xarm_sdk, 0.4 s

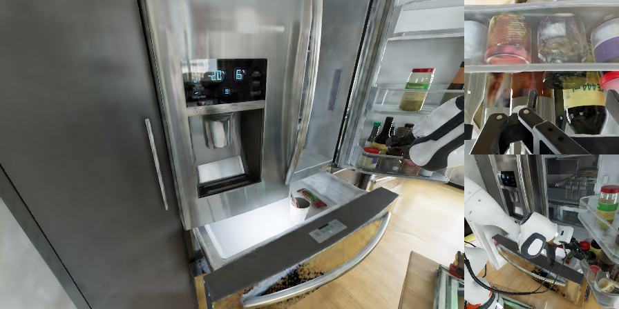R 299 -471 169, 32 -67 -67, 90 43 0, 75. Camera 257 531 499, 66 -61 -43, -69 -73 -2
arm.set_servo_cartesian([299.2, -471.4, 168.9, -179.9, 48.1, 115.8])
arm.set_gripper_position(725)

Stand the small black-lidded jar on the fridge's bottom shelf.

arm.set_servo_cartesian([308.3, -490.9, 148.9, -180.0, 48.1, 115.6])
arm.set_gripper_position(730)
